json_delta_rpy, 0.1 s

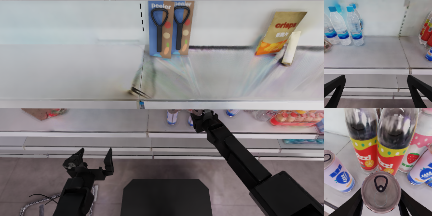R 543 -140 111, 82 31 -48, 34 -94 -1, 50. L 347 265 187, 94 1 -35, 1 -100 -1, 99. Base. Camera 218 23 717, 51 0 -86, 0 -100 0

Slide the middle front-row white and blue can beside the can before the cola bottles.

{"right": {"position": {"x": -0.1, "y": 8.4, "z": -0.8}, "rotation": {"roll": 0.1, "pitch": 0.1, "yaw": 1.9}, "grip": 0.30}}
